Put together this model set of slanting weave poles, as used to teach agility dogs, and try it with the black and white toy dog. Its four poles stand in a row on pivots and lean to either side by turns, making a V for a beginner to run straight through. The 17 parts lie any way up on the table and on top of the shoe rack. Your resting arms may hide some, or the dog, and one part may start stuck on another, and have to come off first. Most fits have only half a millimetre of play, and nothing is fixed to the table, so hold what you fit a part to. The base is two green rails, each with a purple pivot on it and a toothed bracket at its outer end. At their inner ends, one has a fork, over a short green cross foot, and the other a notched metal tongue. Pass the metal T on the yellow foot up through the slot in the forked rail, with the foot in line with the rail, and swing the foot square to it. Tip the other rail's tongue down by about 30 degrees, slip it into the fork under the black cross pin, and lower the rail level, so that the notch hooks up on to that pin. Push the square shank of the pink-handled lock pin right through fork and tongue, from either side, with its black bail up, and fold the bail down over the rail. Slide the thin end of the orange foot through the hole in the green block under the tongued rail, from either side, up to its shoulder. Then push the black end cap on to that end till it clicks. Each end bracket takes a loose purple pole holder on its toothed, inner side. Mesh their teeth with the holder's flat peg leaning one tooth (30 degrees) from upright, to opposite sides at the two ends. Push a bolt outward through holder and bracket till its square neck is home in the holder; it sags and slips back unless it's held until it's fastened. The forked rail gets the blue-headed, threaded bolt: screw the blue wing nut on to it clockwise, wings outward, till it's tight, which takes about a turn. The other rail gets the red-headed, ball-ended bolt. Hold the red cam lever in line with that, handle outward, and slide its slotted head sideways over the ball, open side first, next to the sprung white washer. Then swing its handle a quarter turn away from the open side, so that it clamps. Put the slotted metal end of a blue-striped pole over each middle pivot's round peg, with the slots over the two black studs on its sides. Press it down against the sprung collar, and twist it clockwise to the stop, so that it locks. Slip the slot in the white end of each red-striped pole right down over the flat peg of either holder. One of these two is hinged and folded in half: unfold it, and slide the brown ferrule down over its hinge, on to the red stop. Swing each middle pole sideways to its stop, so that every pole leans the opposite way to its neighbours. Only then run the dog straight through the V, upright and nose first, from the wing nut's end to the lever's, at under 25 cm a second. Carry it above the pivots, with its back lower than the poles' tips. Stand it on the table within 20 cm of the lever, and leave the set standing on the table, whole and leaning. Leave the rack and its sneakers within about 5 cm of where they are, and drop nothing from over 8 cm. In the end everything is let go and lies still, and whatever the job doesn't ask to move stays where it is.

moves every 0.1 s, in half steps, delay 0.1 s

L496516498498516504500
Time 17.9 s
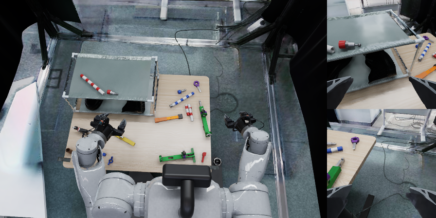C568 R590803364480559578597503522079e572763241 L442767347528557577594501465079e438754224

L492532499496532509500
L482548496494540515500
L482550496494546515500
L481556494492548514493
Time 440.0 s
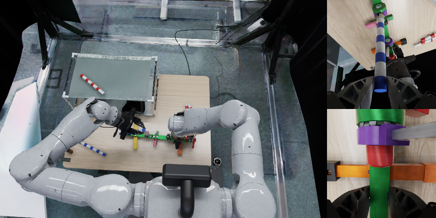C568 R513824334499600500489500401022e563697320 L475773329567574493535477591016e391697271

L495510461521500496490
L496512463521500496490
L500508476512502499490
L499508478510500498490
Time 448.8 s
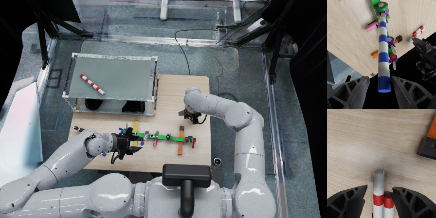C568 R536822367506600504401506487037e568703319 L474778316570570514534450580030e388692250

R504516502
R504516502
R504516502
R504516500
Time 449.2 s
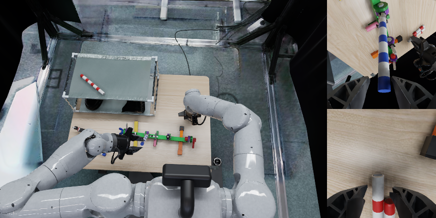C568 R536825367506600504401506487037e567706318 L474778316570570514534450580030e388692250

R504510500
R504504500
hold
hold
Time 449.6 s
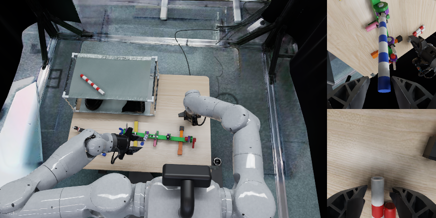C568 R537827367506600504401506487037e567707318 L474778316570570514534450580030e388692250

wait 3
R500500500500500500469
R500500500500500500469
R500500500500500500481
R500500500500500500491
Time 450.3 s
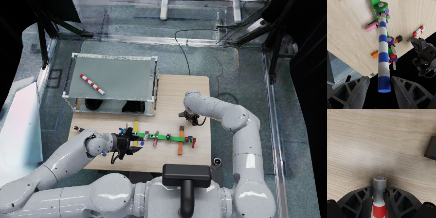C568 R537827367506600504401506487016e567706318 L474778316570570514534450580030e388692250

R500500500500500500491
R500500500500500500491
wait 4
R500474500
R500448500
R492438503501490507490
R485444500502482516490
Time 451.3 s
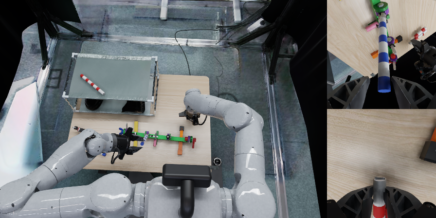C568 R536820367505600504401505484016e570702318 L474778316570570514534450580030e388692250

R483466488501476522490
R482480486502474525490
R483490484502474525490
R482494486503474523490
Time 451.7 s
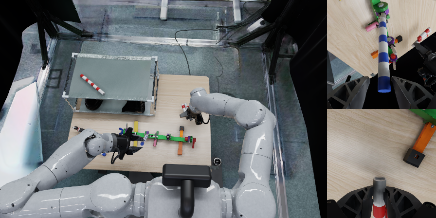C568 R532815364487599504407489465016e578696318 L474778316570570514534450580030e388692250

R485496485501474522490
R483496484500474524490e533510490
R484496486502474525490e531514489
R480498485500476524490
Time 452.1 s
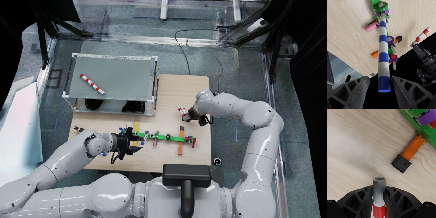C568 R528814360469595500419474447016e583697316 L474778316570570514534450580030e388692250

R482498486500474524490
R484498486502474525490
R488500484501476522490
R485500485501474522490
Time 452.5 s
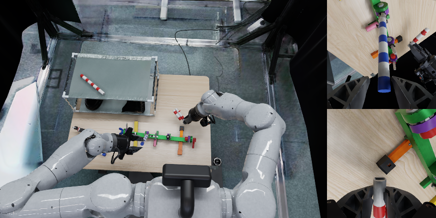C568 R524813357454588493437462432016e585700315 L474778316570570514534450580030e388692250

R484500486503474523490
R485500485503474523490
R485500485501476522490
R487502490501480518490
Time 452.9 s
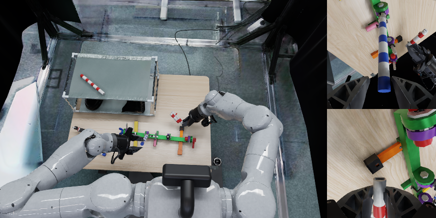C568 R520813354441579484459454422016e584704315 L474778316570570514534450580030e388692250

R489502491501484513490
R489502491501484513490
R489500491501484513490
R489502491501484513490
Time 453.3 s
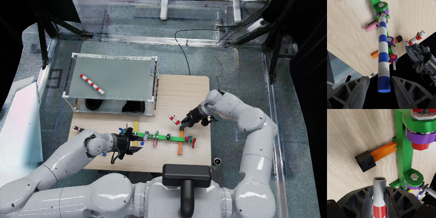C568 R518812352436573477473450417016e581709315 L474778316570570514534450580030e388692250

R492502494501488512490
R495502498502496505490
hold
R497496501
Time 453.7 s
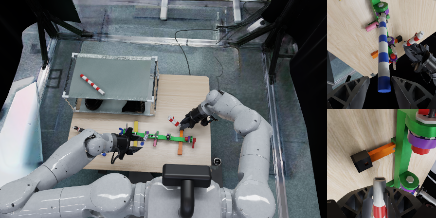C568 R517813350434570474480450416016e579712315 L474778316570570514534450580030e388692250

R500496504
R498496504
R498496504
R498496504
R498496504
R498496504
R498498504
hold
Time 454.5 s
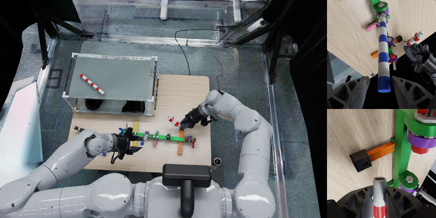C568 R517813350434570474480450416016e579712315 L474778316570570514534450580030e388692250

hold
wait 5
L488486497
L474474495
L465462496
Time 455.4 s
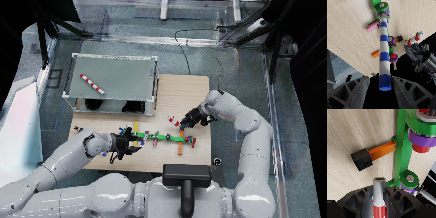C568 R517813351434570474480450416016e579712315 L471775315570571514534451580030e389692247

L465458496
L472456503493490497500
L477456512483478495500
L493476521471466492500
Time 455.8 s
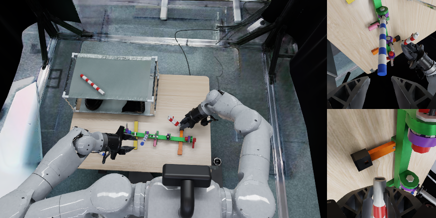C568 R517813351434570474480450416016e579712315 L466767315570570514526456586030e389690241

L505494528463458490500
L513504525459456489500
L512506523457454488500e496496529
L514506523457454488500e496496529
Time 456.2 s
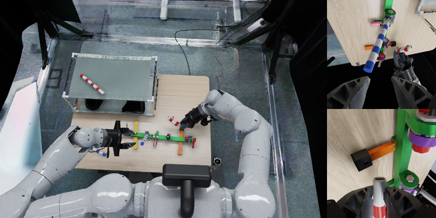C568 R517813351434570474480450416016e579712315 L468766321571568518492482598030e389690244

L512508523457456488500
L514508523459456489500
L513508525457454488500
L515508522457456488500
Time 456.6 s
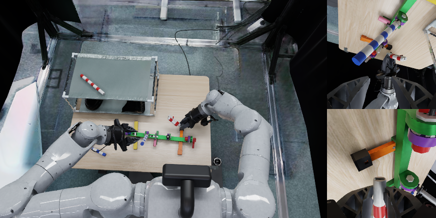C568 R517813351434570474480450416016e579712315 L470767326571567521459515590030e389691249

L514508523459456489500
L516508524458456486500
L514508523458456486500
L512508523457454488505
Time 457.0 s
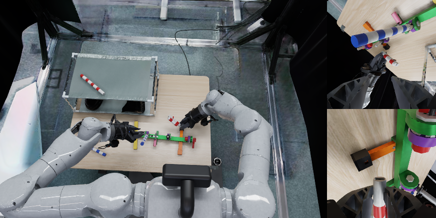C568 R517813351434570474480450416016e579712315 L473769332570567523436545563030e388693254

L515508522457456488505
L516508522459456489500
L514508523459456489500
L520512524457456488500
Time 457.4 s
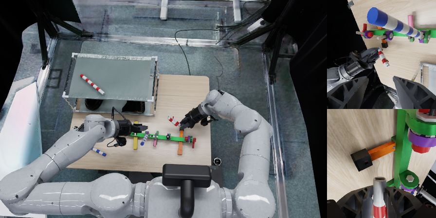C568 R517813351434570474480450416016e579712315 L476770336568568525427565521035e389695260

L522516529457456488500
L539532535463462490500
L551548538469466491500
L560562528479478493500
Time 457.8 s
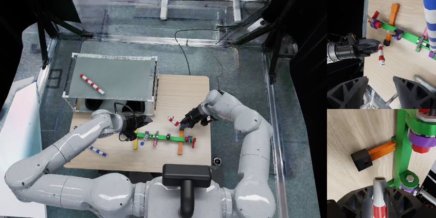C568 R517813351434570474480450416016e579712315 L484775344567570527433571481035e391700271

L558568523487488499500e529556563
L557568519494496499500e532560556
L558562521
L552562521
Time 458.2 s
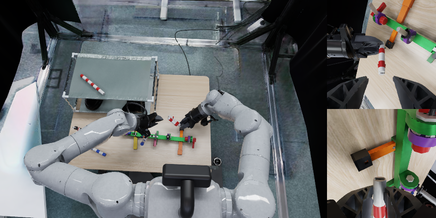C568 R517813351434570474480450416016e579712315 L496788349566570527435571474035e397710283

L551560518
L542552514
L535544511
L517526505
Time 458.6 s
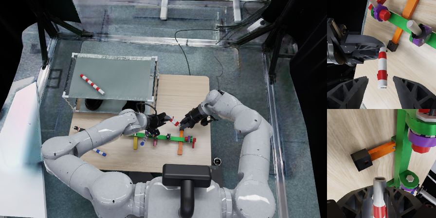C568 R517813351434570474480450416016e579712315 L505798352566570526435571474035e404717291

L504512500
L497504501
hold
hold
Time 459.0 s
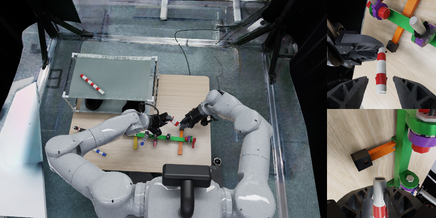C568 R517813351434570474480450416016e579712315 L506799353566570526435571474035e406719293

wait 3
L510514502
L522524505
L524528506
L519524506
L515520506499500502500
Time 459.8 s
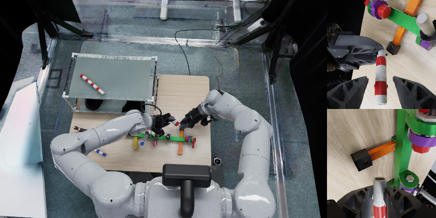C568 R517813351434570474480450416016e579712315 L510804354566570526435571474035e409721295

L513516506
L509514504
L507512503
L505508502
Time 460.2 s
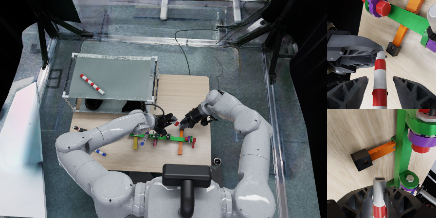C568 R517813351434570474480450416016e579712315 L512807355566571526434570474035e412723297

L505506504
L505508504
L507510503
L505508502
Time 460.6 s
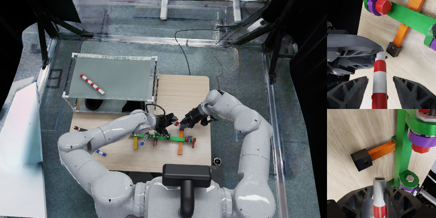C568 R517813351434570474480450416016e579712315 L514808355566571526434571474035e413724298

L502504501
hold
hold
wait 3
L500500500500500500472
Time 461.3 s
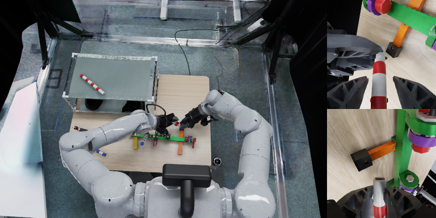C568 R517813351434570474480450416016e579712315 L514809355566571526434570474035e413725298

L500500500500500500472
L500500500500500500484
L498500499499500502492
L498500499499500502492
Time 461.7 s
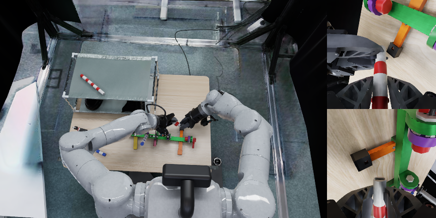C568 R517813351434570474480450416016e579712315 L514809355566571526434571474016e413725298

L498500499500500500492
hold
hold
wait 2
R500500500500500500514
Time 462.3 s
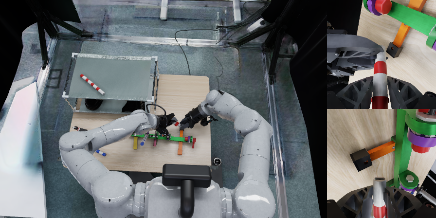C568 R517813351434570474480450416016e579712315 L514809355566571526434571474016e413724298

R500500500500500500507
hold
hold
hold
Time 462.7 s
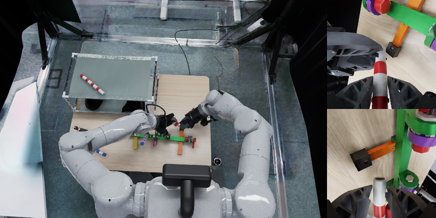C568 R517813351434570474480450416023e579712315 L514809355565571526434570474016e413724298

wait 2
R500500500500500500508
R500500500500500500508
R500500500500500500506
hold
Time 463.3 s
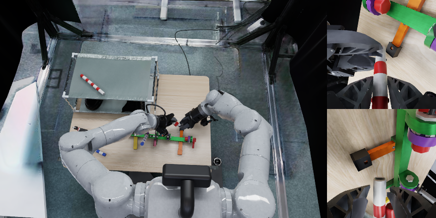C568 R517813351434570474480450416030e579712315 L514809355565571526434570474016e413724298

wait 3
R505494502
R511488505
R526472511
R539460515
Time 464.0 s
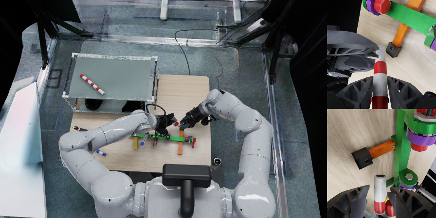C568 R519810352433570474480450416031e581710315 L514809355565571526434570474016e413724298

R547454518
R547454518
R528474510
R511492505
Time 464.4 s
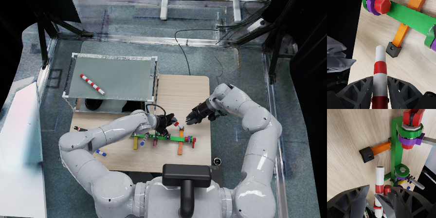C568 R527802355433570475480450416031e585705314 L514809355565571526434570474016e413724298

hold
R502502496
R502502496
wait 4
L475466502503506514490
L451432503506512527490
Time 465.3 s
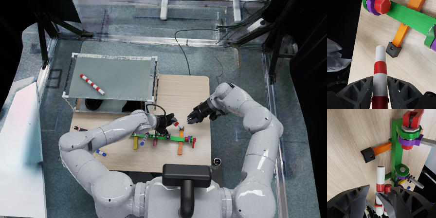C568 R527802355433570474480450416031e585704314 L512808354562574524430567475016e412722298

L443410510510516528490
L441412509507516529490
L432426510509514530490
L427436512510514528490
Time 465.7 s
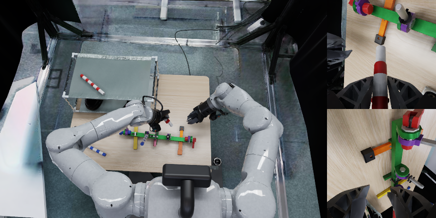C568 R527802355433570474480450416031e585704314 L498792356547585522415551486016e406712297

L424464508508514527490
L428482510507512523490e483490479
L434496506505510519490e485498478
L435498504503508519490
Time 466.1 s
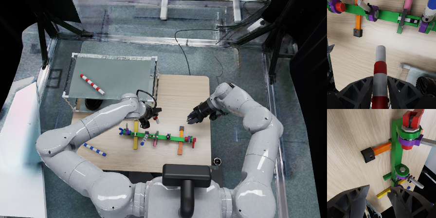C568 R527802355433570474480450416031e585704314 L483788357534592522406535497016e402707294

L428498506504508521490
L430498506505508519490
L430500505505510519490
L429500504504510521490
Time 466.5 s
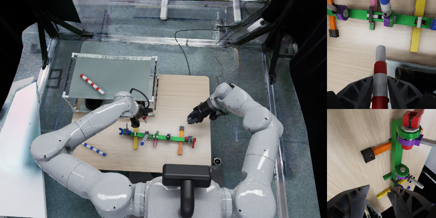C568 R527802355433570474480450416031e585704314 L469787358522595523402521504016e400705290

L435500504505508519490
L460500502503504512490
L468500499502504510490
L468500499502506510490
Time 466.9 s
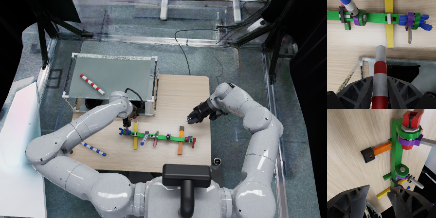C568 R527802355433570474480450416031e585704314 L460787359512596525401511509016e398704288

L465502500500504509490
L474502500500504509490
L477500503501502507490
L480500502500502504490
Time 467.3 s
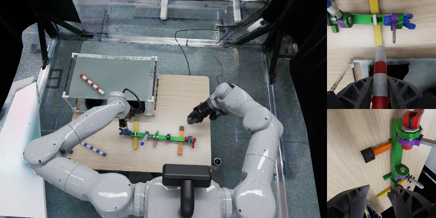C568 R527802355433570474480450416031e585704314 L454787359508597525401505512016e397703286

L482500501500502504490
L485500500
L485502500500500504490
L485502500
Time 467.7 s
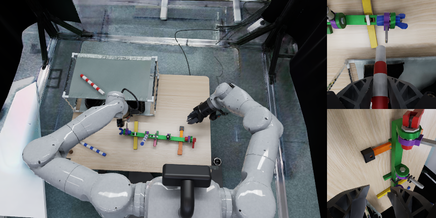C568 R527802355433570474480450416031e585704314 L452787359505597525401502513016e397703286

L487500501500502504490
L491500500
L496500500
L496502500
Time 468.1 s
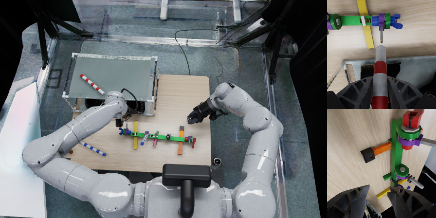C568 R527802355433570474480450416031e585704314 L450787359504597525401500514016e396702286

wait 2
L497506497
L497510497502498501490
L498510495
L499512493
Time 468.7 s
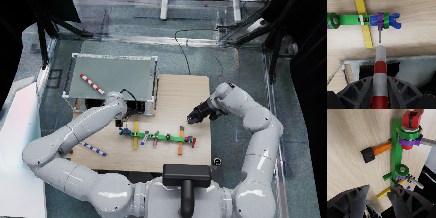C568 R527802355433570474480450416031e585704314 L450788359503596526401500513016e396703285

L499512493
L499512493
L498506495
L499502497
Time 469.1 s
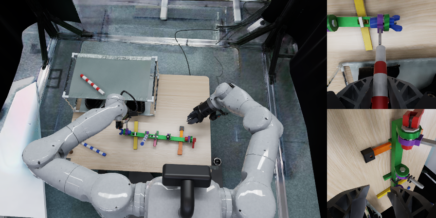C568 R527802355433570474480450416031e585704314 L450790358503596526401500513016e396703285

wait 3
L501500498500498500490
L502500496
L503502497
hold
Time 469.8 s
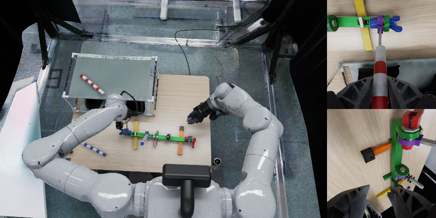C568 R527802355433570474480450416031e585704314 L450790358503596526401500513016e396703285

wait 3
L500504496500498500490
L499508493
L500510491
L499510493
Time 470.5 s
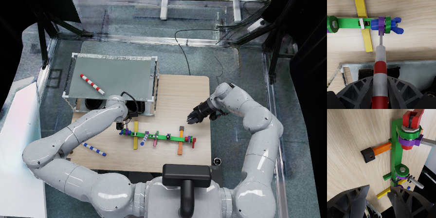C568 R527802355434570474480450416031e585704314 L450791357503596526401500512016e396703285

L500506496
hold
hold
hold
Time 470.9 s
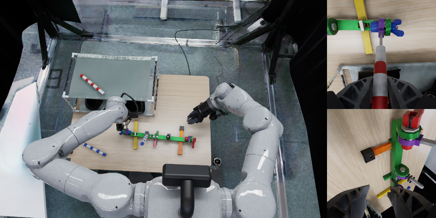C568 R527802355434570474480450416031e585704314 L450792357503596526401500512016e396704284

hold
L500506496
L499514493
L499518488
L499520488
L499518488
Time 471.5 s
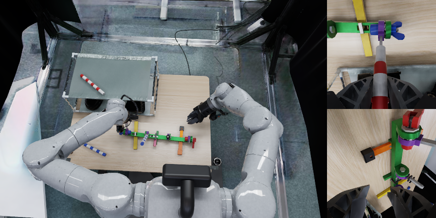C568 R527802355434570474480450416031e585704314 L450795355503596527401500512016e396704284

L499516488
L499512493
L499510493
L499510493
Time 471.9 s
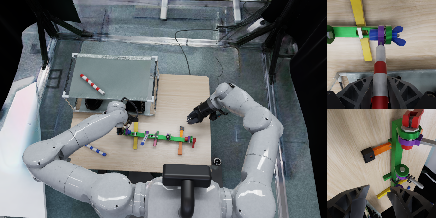C568 R527802355434570474480450416031e585704314 L449798353503596527401500512016e396705283

L499510493
L500506496
L501504498
L501506498
